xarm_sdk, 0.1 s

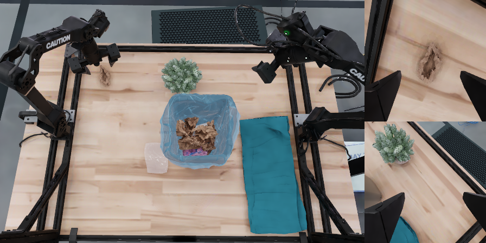R 176 -246 249, 36 45 -82, 78 -62 0, 80. L 242 327 68, 0 0 -100, 40 -92 0, 79. Camera -298 11 1019, 32 0 -95, 1 -100 1
right.set_servo_cartesian([176.4, -245.8, 249.2, -179.8, -34.9, 51.3])
right.set_gripper_position(848)
left.set_servo_cartesian([241.6, 327.1, 67.8, -179.9, 0.0, 23.3])
left.set_gripper_position(844)

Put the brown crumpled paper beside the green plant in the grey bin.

right.set_servo_cartesian([176.5, -245.8, 249.0, -179.7, -34.8, 51.2])
right.set_gripper_position(845)
left.set_servo_cartesian([243.1, 327.8, 38.0, -179.9, 0.0, 23.1])
left.set_gripper_position(850)
